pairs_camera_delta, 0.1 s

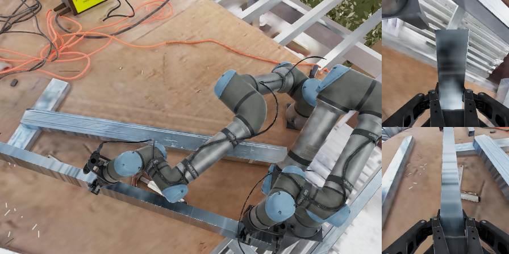R -376 210 1193, -60 30 74, 31 -77 56, 44. L 181 378 1117, -23 52 82, -30 76 -57, 44. Camera 1287, 0 -51 -86

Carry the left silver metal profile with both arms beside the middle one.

R: position x=-1 y=-6 z=-10 rotation rx=-0.6 ry=-0.6 rz=+0.5 grip=-41 | L: position x=+0 y=-2 z=+1 rotation rx=+0.1 ry=-0.2 rz=-0.5 grip=-40
